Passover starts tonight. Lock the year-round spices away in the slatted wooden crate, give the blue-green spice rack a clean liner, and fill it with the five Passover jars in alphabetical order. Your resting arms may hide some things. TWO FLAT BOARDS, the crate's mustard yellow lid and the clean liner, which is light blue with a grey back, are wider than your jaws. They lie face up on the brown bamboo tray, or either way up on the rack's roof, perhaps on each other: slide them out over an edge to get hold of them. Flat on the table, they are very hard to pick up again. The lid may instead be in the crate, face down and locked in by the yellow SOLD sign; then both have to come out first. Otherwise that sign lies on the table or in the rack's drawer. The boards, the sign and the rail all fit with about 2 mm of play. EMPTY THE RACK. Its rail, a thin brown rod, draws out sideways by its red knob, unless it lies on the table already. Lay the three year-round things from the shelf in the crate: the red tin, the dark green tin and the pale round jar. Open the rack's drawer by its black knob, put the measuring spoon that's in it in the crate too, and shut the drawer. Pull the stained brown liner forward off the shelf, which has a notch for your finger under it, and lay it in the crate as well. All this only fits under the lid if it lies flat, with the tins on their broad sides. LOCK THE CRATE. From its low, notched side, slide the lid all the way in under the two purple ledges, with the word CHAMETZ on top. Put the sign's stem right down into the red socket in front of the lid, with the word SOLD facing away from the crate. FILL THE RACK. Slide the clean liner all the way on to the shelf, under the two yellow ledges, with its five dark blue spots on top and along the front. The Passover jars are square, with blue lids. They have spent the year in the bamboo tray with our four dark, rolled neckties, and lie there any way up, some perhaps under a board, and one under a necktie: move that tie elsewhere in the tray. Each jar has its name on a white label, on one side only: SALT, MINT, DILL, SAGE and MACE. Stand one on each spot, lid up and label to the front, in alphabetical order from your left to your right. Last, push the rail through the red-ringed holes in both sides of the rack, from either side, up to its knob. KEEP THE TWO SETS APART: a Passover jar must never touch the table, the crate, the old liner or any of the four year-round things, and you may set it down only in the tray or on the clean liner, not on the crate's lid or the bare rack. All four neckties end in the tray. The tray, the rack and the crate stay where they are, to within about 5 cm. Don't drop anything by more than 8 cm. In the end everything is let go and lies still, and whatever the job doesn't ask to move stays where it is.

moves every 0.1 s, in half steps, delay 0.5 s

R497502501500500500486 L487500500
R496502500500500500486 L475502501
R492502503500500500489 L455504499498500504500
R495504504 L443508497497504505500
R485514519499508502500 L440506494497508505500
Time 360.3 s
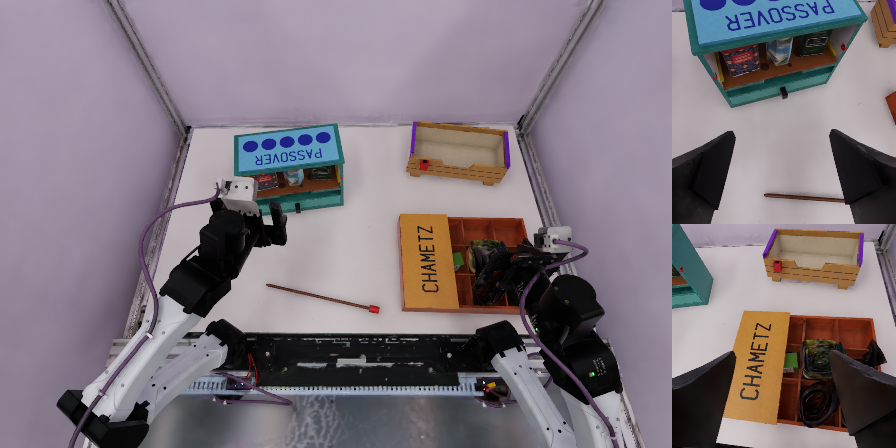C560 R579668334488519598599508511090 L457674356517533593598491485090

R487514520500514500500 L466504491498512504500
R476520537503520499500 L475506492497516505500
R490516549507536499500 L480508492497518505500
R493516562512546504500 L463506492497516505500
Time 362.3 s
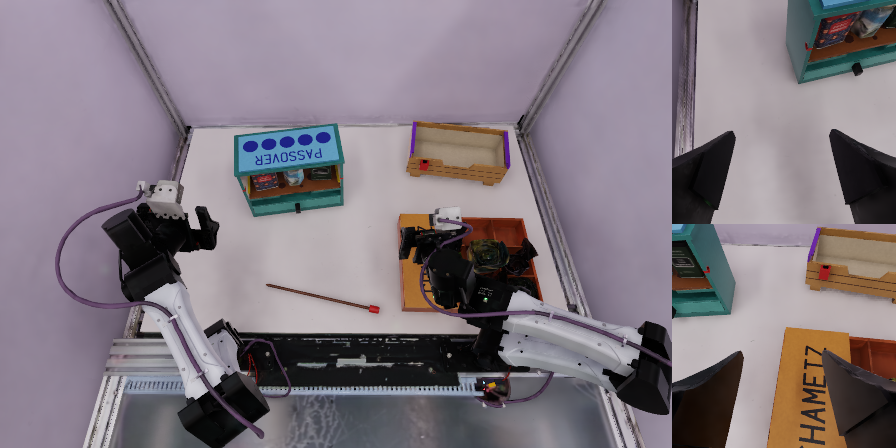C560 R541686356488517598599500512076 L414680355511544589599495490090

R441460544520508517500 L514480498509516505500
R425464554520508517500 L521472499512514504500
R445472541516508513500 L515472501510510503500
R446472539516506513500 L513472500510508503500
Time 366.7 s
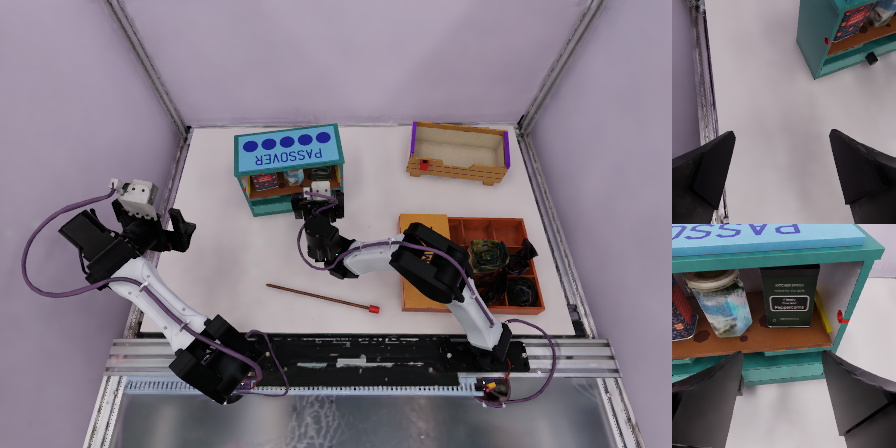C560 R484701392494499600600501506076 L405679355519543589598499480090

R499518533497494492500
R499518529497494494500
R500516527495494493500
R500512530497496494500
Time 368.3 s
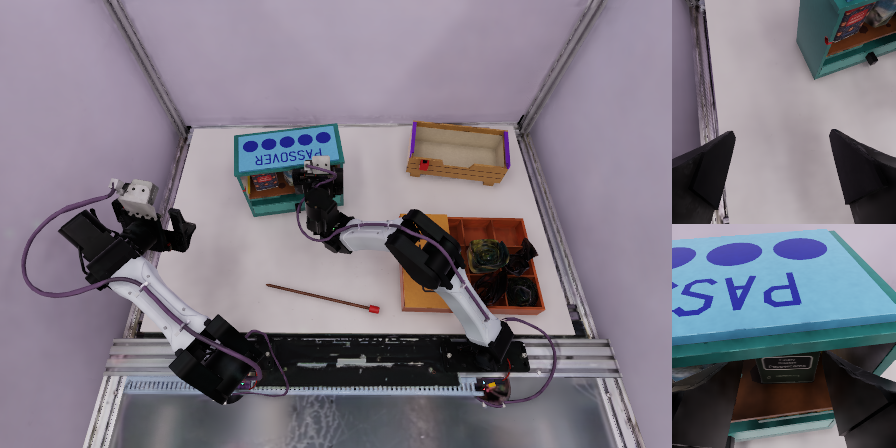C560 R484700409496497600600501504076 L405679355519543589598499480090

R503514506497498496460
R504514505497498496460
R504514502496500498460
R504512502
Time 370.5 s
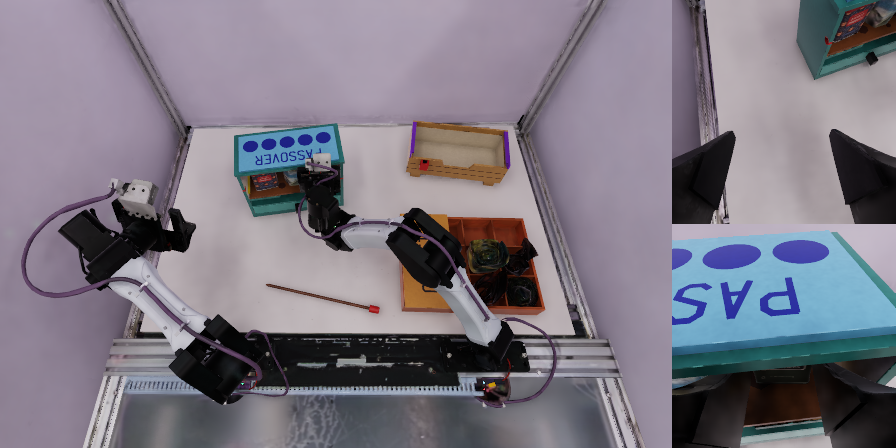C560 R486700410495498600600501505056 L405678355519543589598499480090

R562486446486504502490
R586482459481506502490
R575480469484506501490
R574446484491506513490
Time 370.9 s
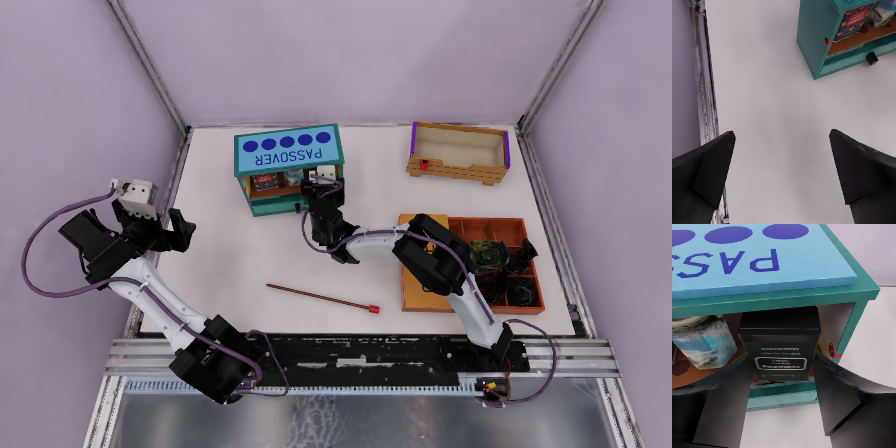C560 R489701398495501600600500505056 L405678355519543589598499480090

R570418491496506525490
R578412489495504527490
R558412492499502529490
R556420495498502526490
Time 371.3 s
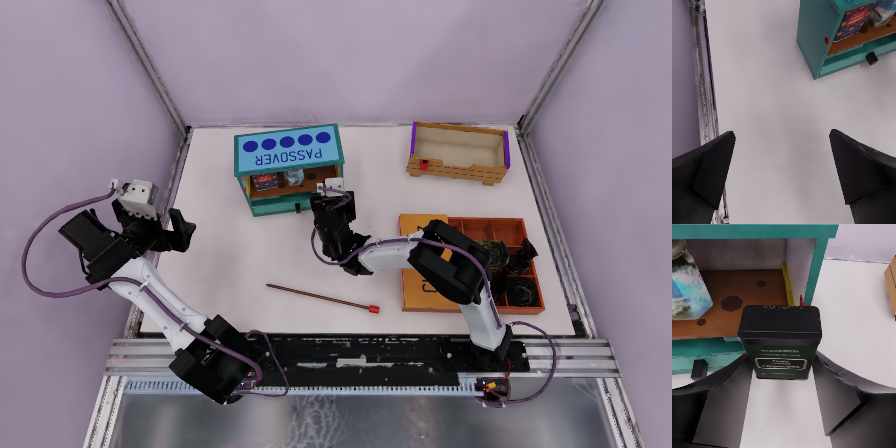C560 R499709390498515599599489504056 L405679355519543589598499480090

R557432498496502525490
R571440498493502521490
R557438498498502521490
R555432506498500521490
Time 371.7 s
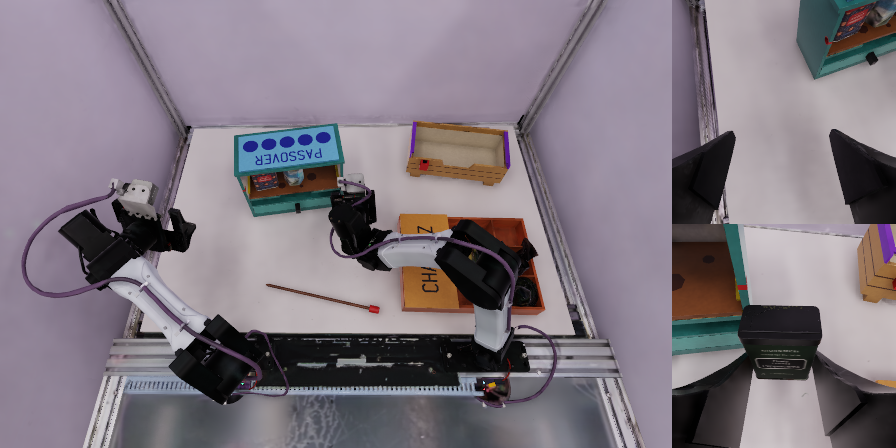C560 R513707389503525597600490499056 L405679355519543589598499480090

R553432511498498521490
R563434517496500521490
R551432515502500519490
R547430522503498520490
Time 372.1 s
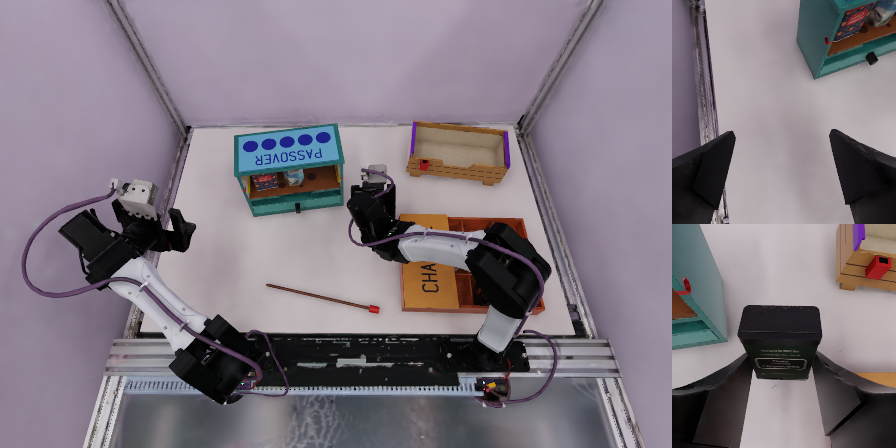C560 R526706389507535593600492496056 L405679355519543589598499480090

R542426528503496520490
R551422540503498520490
R540412541509498518490
R533402549513496518490
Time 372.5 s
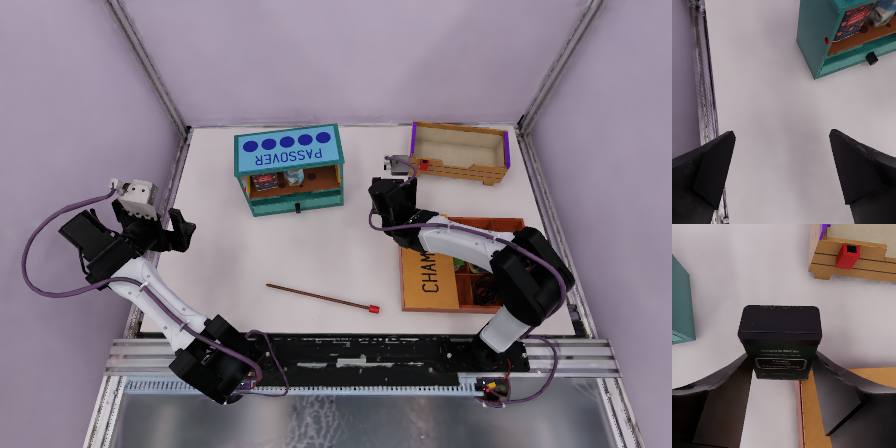C560 R538706391510545589599493493056 L405679355519543589598499480090

R531400554514494516490
R544400563512494515490
R534404560516494513490
R533416562513494509490
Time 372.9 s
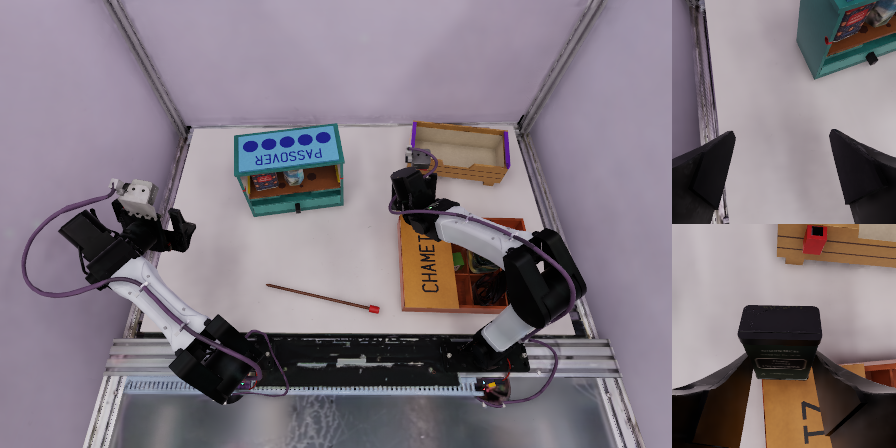C560 R551708393513557581599493489056 L405679355519543589598499480090

R531432566508492506490
R541438573503492506490
R537436568509494505490
R538432567510492503490
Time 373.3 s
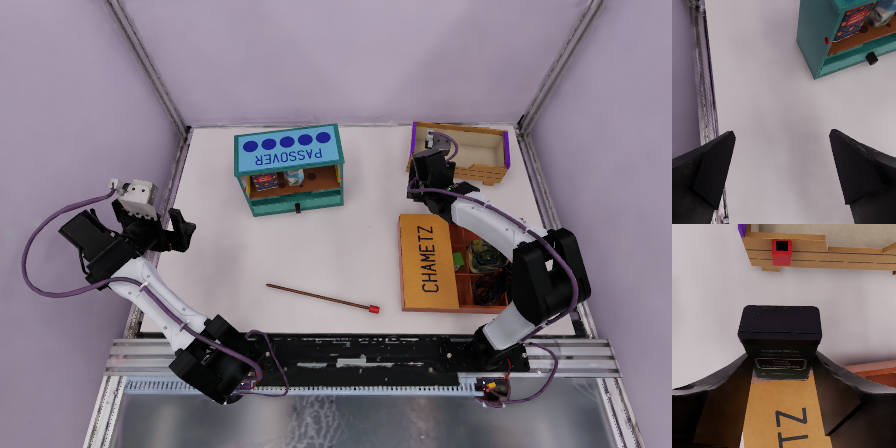C560 R561703398512562578599498486056 L405679355519543589598499480090

R534432569510490503490
R544428581510492503490
R538430574512494502490
R539434572511494501490
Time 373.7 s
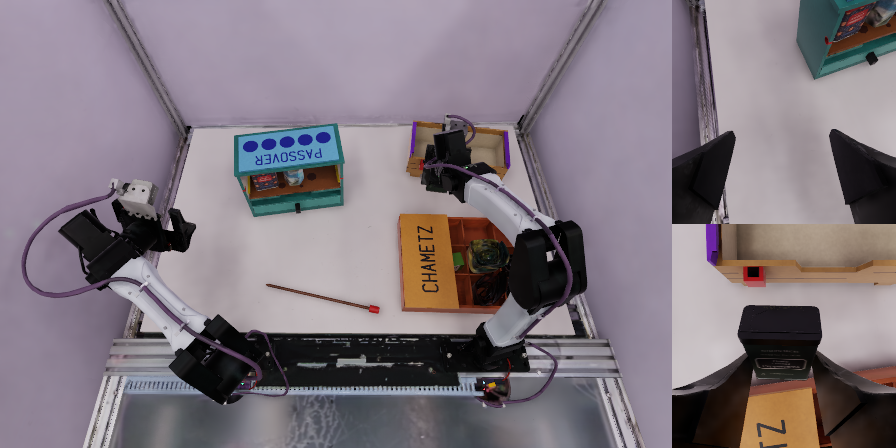C560 R570703405513568572599499484056 L405679355519543589598499480090

R536436575509492500490
R541434586509490500490
R534438574513492500490
R529448574514492498490
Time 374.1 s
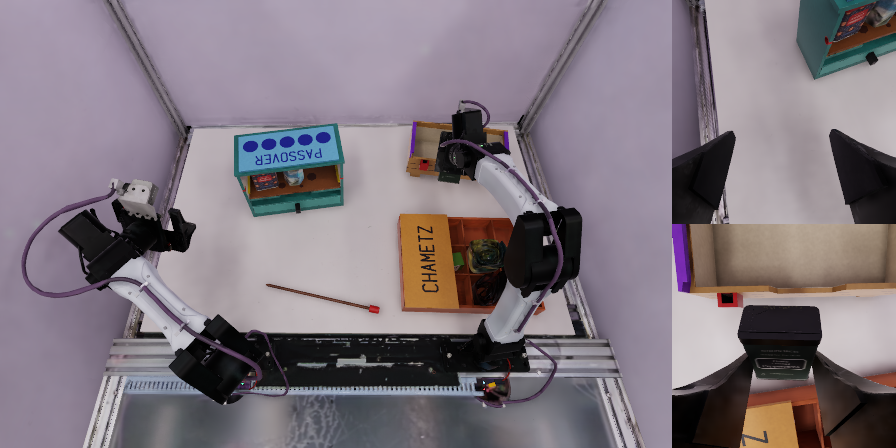C560 R579702412513573567598499482056 L405679355519543589598499480090

R519456580514490498490
R506450580519490498490
R503458585522490498490
R502464580520492497490
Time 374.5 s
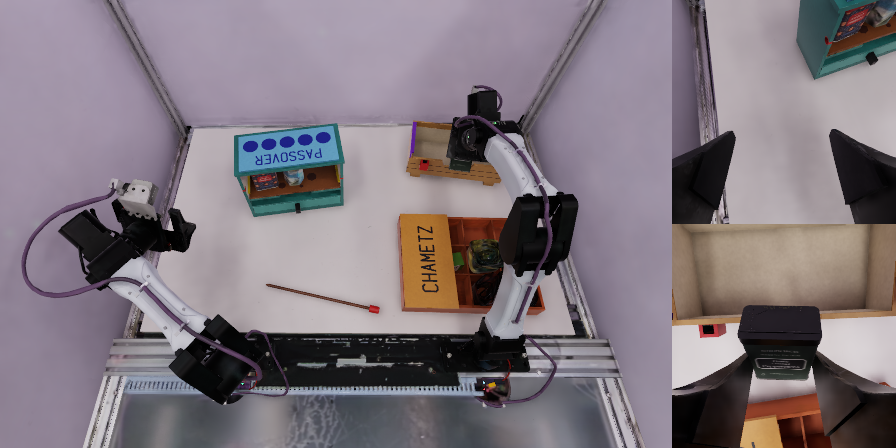C560 R587701421512578562598500481056 L405679355519543589598499480090

R499476580520492497490
R498492578517492498490
R497516550509492500490
R495522540506492501490
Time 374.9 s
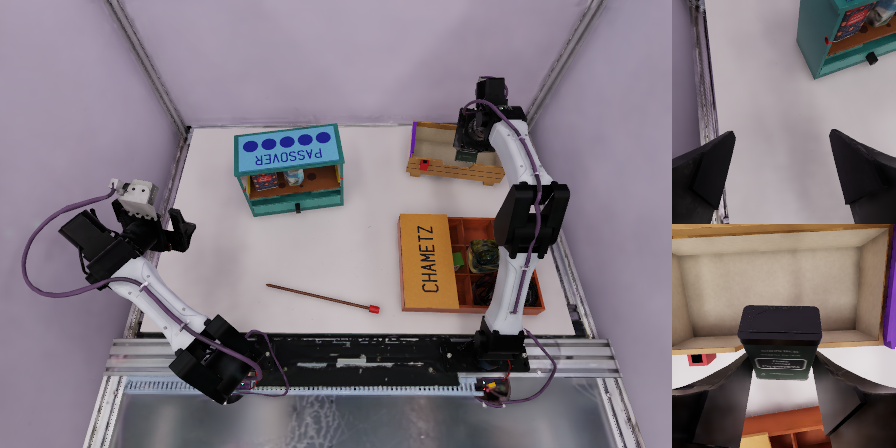C560 R591704428511581558598500481056 L405679355519543589598499480090

R493498535512492499490
R496492534514494498490
R498492530513494497490
R497500528510494498490
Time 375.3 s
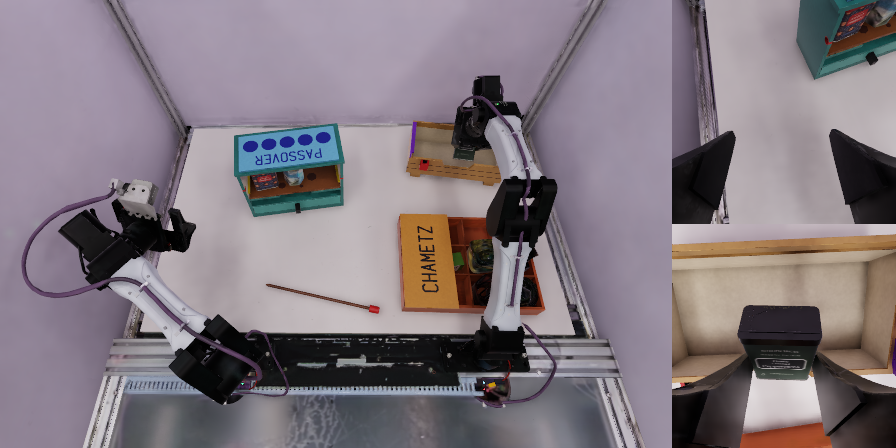C560 R591711434511583555598499482056 L405679355519543589598499480090

R497506528508494497490
R495502527510494498490
R492486525512494499490
R492492525510494498490
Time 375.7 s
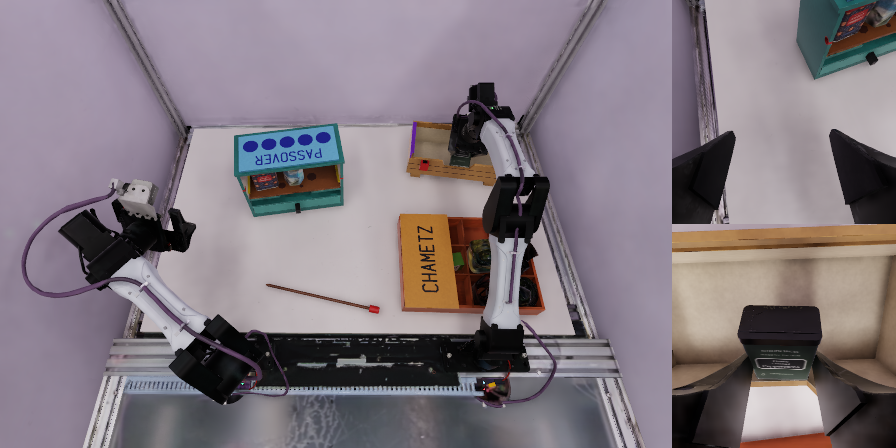C560 R591717435509585552598501483056 L405679355519543589598499480090

R493498523510494498490
R491504522507494499490
R491506522507494499490
R492510520507494499490
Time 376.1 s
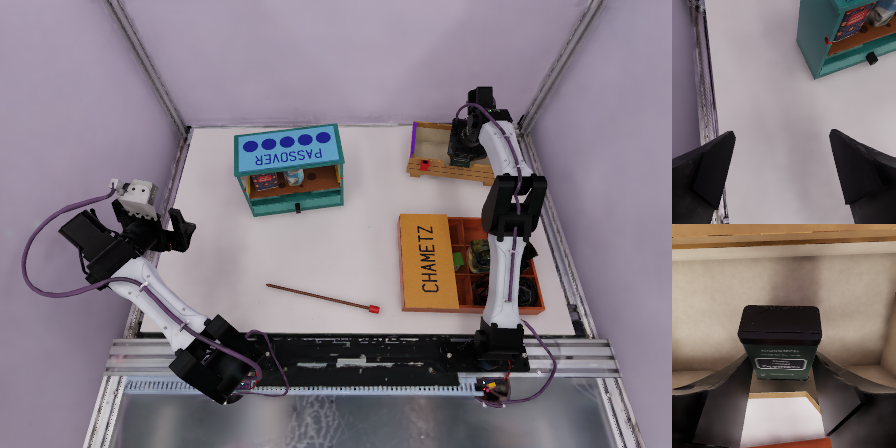C560 R591722435509586549598500482056 L405679355519543589598499480090

R492512520507494499490
R490512520507494499490
R490512520507494499490
R490512520508494497490
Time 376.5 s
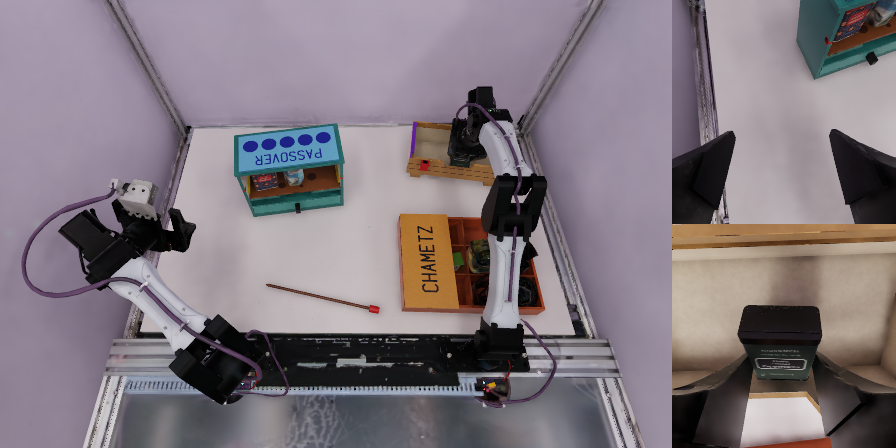C560 R591722435508587549598500482056 L405679355519543589598499480090

R490512520508494497490
R490512520508494497514
R492512520507494499509
R490512520507494499509
R490496524510494498500
R492470528514496498500
R492464525514498498500
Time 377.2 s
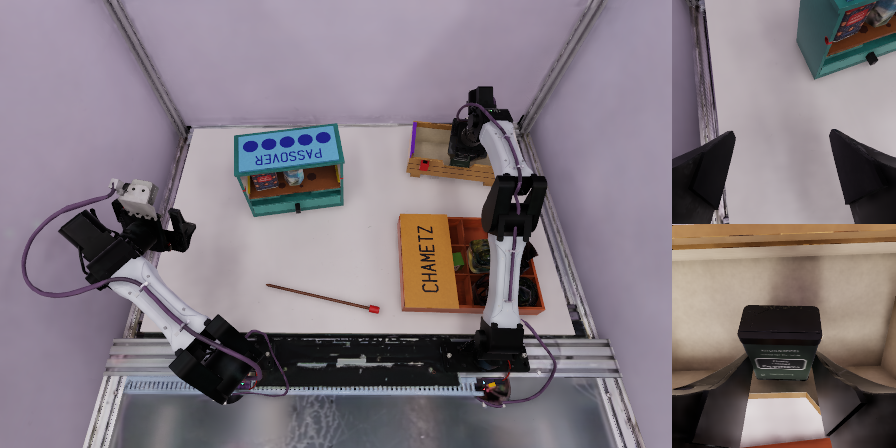C560 R591722435508587549598501482056 L405679355519543589598499480090

R493464523514498498500
R496466521513498500500
R498468517512498499500
R497472510509500500500
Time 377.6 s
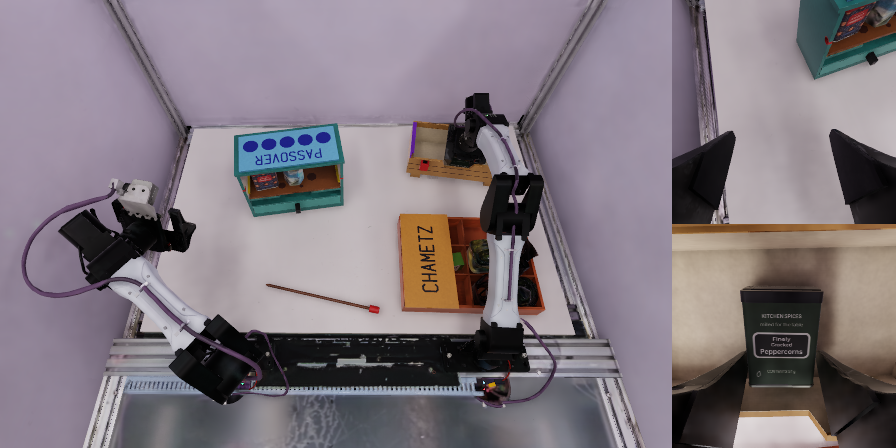C560 R591728434508588546599500483065 L405679355519543589598499480090

R499474506507500499500
R498476504
R497476501
R498480499
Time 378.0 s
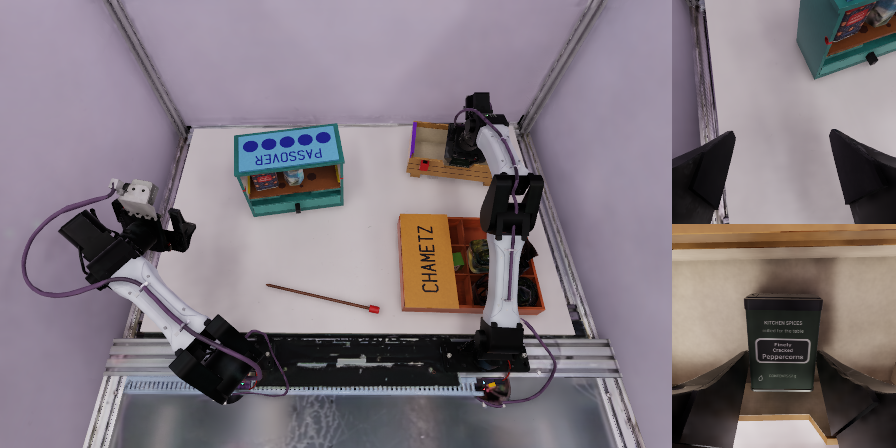C560 R591727436508587549599500484065 L405679355519543589598499480090

R499486497
R501496498
R502508496
R500514496
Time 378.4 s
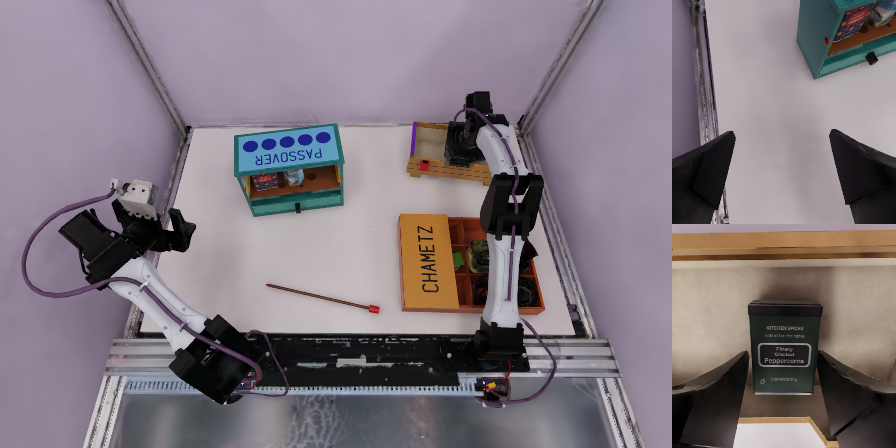C560 R591726437508586551599500484065 L405679355519543589598499480090

R500514496
R500514496
R502514496
R502514496
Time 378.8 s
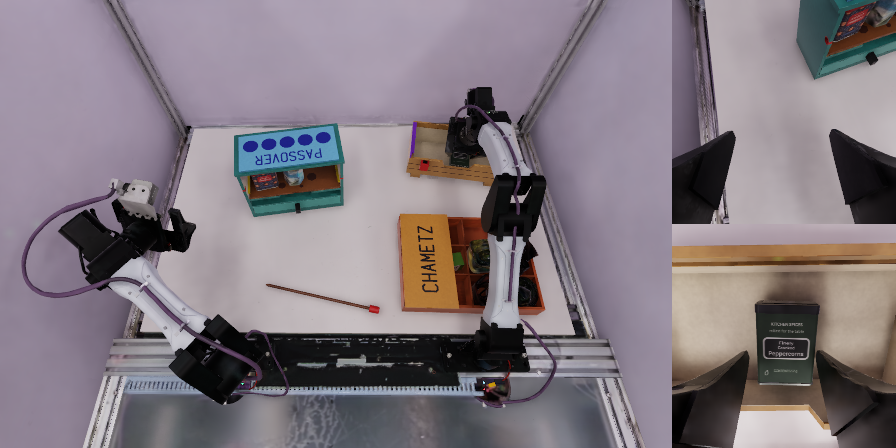C560 R591722438508584553599501484065 L405679355519543589598499480090

R500514496
R500514496
R502512496
R501508498
R500506500
R500506500
R500506500
R500506500
R500506500
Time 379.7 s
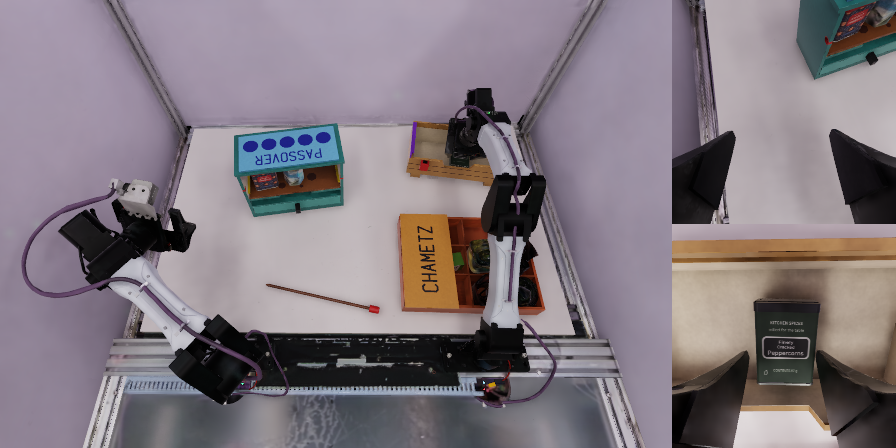C560 R591723437508585552599501484065 L405679355519543589598499480090

R501494498
R501482498503500499500
R499462497508500497500
R500442496513500497500
R494408490520500497500
R489366494532500494500
R471360487540498496500
R455378479543498495500
R440416469538496497506
R432444467535498498506
R431458469534500500505
R457458487529502501500
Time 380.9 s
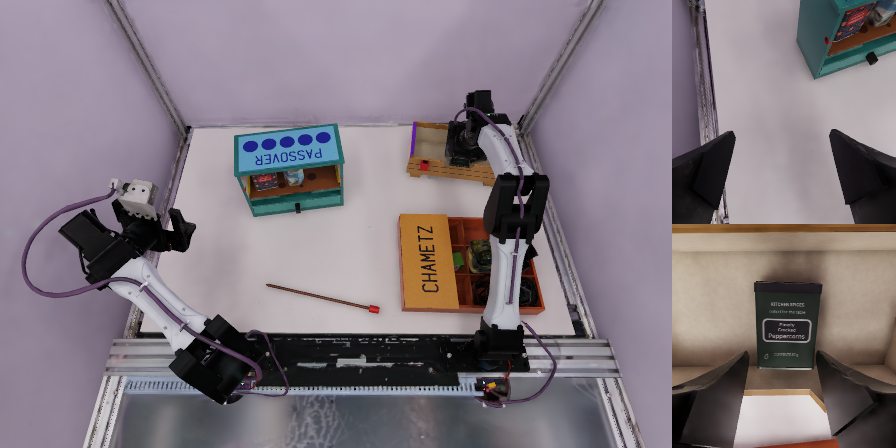C560 R589717433508583555599500485065 L405679355519543589598499480090

R458448490532504503500
R455442490537504503500
R446450470535504502500
R455450479530504502500
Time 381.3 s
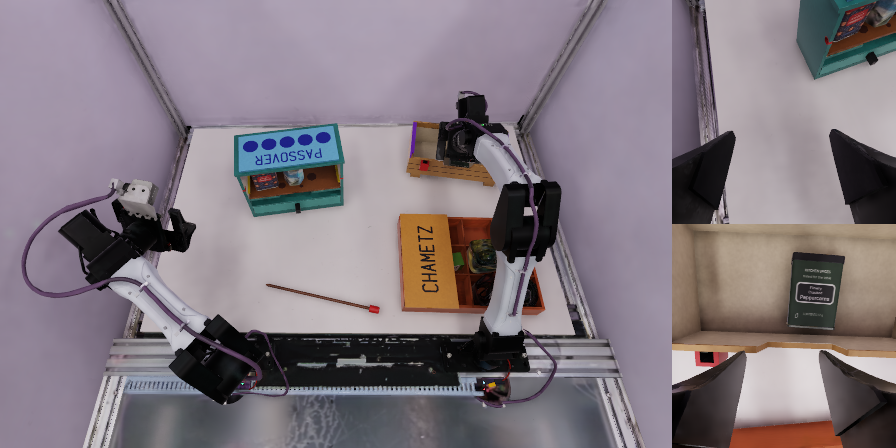C560 R578713423506578562600499491071 L405679355519543589598499480090

R445444485532502503500
R447448484534504504500
R444458469532504503500
R459458479528506503500
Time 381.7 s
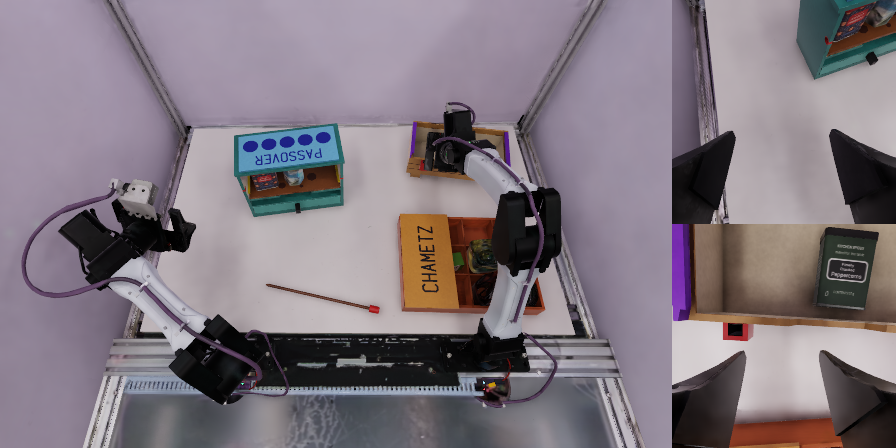C560 R570714417506574567600500492071 L405679355519543589598499480090

R448450482529504504500
R446450483531504505500
R440458471531504505500
R455460479529506506500
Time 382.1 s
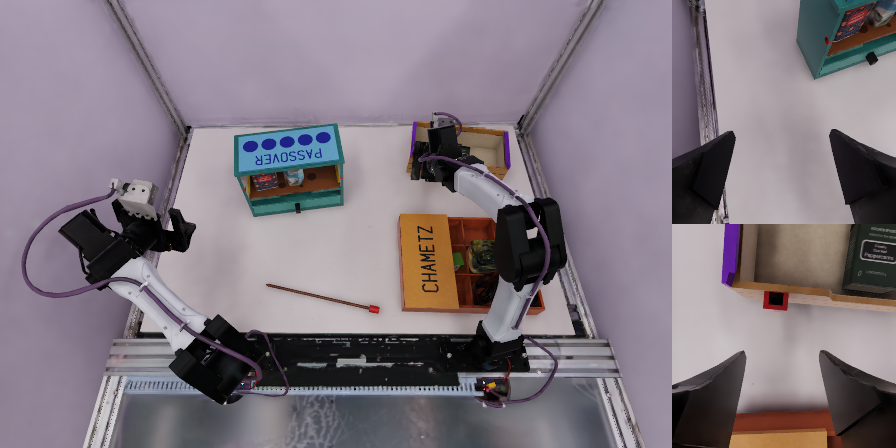C560 R561712411504568573600500495071 L405679355519543589598499480090

R447456481530504507500
R447454484530506507500
R438456477532506508500
R452456484528506508500
